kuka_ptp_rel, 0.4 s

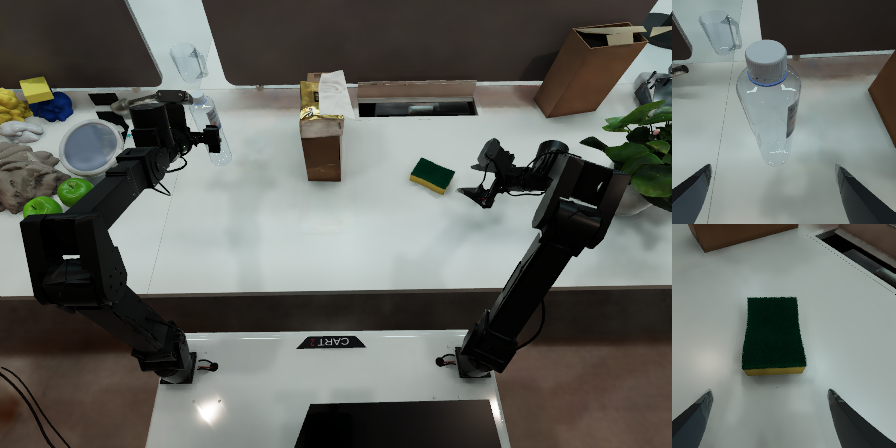R joints -27 120 80 -39 -54 -77, 432 -366 67, 47 68 -57, 82 -57 1, 84. L joints 2 91 65 -4 7 4, 485 297 192, 85 -9 -52, -9 -100 1, 84. Camera -156 -20 835, 51 -1 -86, -2 -100 0

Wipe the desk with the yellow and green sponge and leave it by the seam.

R: PTP_REL {A1 -0.03, A2 0.14, A3 0.17, A4 -0.02, A5 -0.01, A6 -0.09}
R: GRIP(85.4)
L: PTP_REL {A1 0.07, A2 -0.05, A3 -0.24, A4 0.28, A5 0.08, A6 0.23}
L: GRIP(85.4)
